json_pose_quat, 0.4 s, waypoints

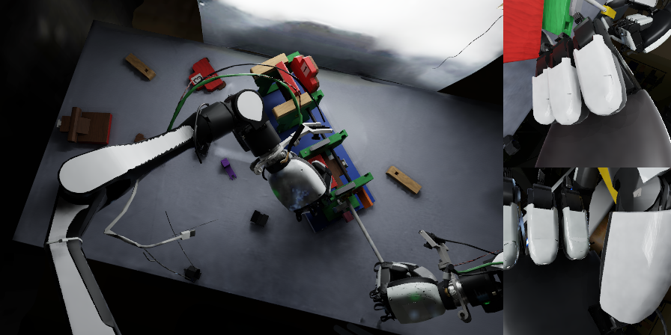R 242 -226 100, 3 0 -100, 65 -76 2, 15, tips 44 95 69, 47 54 74, 26 78 11, 41 75 -2, 54 74 -18. L 388 -20 119, 1 1 -100, -74 -67 -2, 74, tips 35 -120 79, 37 -20 82, 23 -72 15, 36 -75 1, 52 -72 -12. Camera 174 47 985, 24 6 -97, 25 -97 0
{"right": {"position": [0.242, -0.226, 0.100], "rotation": [0.004, 0.938, 0.347, 0.013], "gripper": 0.015, "thumb": [0.044, 0.095, 0.069], "index": [0.047, 0.054, 0.074], "middle": [0.026, 0.078, 0.011], "ring": [0.041, 0.075, -0.002], "little": [0.054, 0.074, -0.018]}, "left": {"position": [0.388, -0.020, 0.119], "rotation": [0.006, -0.914, 0.406, -0.004], "gripper": 0.074, "thumb": [0.035, -0.120, 0.079], "index": [0.037, -0.020, 0.082], "middle": [0.023, -0.072, 0.015], "ring": [0.036, -0.075, 0.001], "little": [0.052, -0.072, -0.012]}}

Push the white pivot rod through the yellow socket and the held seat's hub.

{"right": {"position": [0.259, -0.212, 0.101], "rotation": [0.006, 0.939, 0.343, 0.017], "gripper": 0.000, "index": [0.047, 0.053, 0.074]}, "left": {"rotation": [0.006, -0.914, 0.406, -0.005], "gripper": 0.094, "thumb": [0.034, -0.125, 0.079], "index": [0.036, -0.014, 0.082]}}
